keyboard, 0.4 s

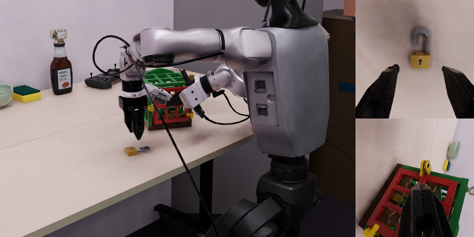R -20 378 1230, -83 50 22, -49 -86 13, 0. L -104 410 1098, 2 100 4, 40 3 -92, 50. Camera 466, 0 32 95, 100 0 0

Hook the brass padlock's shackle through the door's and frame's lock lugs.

L> f1 s1 k1
